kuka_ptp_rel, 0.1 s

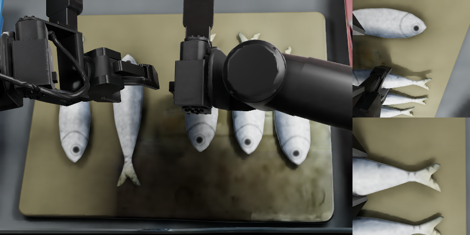R joints -67 -15 89 -82 -137 16 -75, 445 40 833, 22 1 -98, -2 -100 -1, 54. L joints -63 60 -73 -104 151 37 51, 423 144 926, 14 -45 -88, 11 -88 47, 73. Camera 153 -2 1624, 30 11 -95, 3 -99 -10

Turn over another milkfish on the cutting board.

R: PTP_REL {A1 -0.10, A2 -0.01, A3 0.30, A4 0.06, A5 -0.05, A6 -0.19, A7 0.27}
R: GRIP(49.3)
L: PTP_REL {A1 -0.40, A2 -0.75, A3 -0.43, A4 0.59, A5 -0.65, A6 0.01, A7 1.67}
L: GRIP(73.2)
